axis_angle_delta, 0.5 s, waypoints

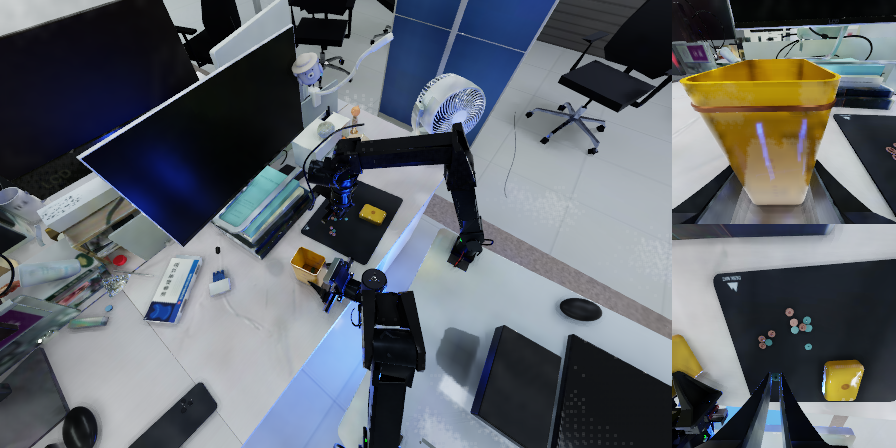R 382 -143 79, 3 4 -100, -3 -100 -4, 10. L 342 42 38, 98 12 -15, 12 -99 0, 58. Camera 153 222 735, 29 -44 -85, -83 -55 0

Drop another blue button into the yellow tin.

right position: -1.2 9.6 5.8; rotation: 0.69 -0.72 -0.08 9.0; gripper: 0.0
left position: -0.1 -0.2 -0.6; rotation: 0.56 0.54 -0.63 1.8; gripper: 1.8
